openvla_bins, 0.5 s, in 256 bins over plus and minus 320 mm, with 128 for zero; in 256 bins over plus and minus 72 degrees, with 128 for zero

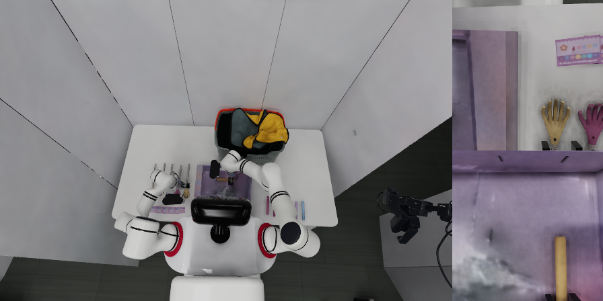R 25 164 1351, -1 39 92, 5 -92 39, 22. L -226 201 1303, 14 27 95, -99 5 13, 29. Camera 1292, 0 -46 -89

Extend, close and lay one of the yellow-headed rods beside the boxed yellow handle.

131 118 97 127 124 129 97 128 128 128 128 128 128 119
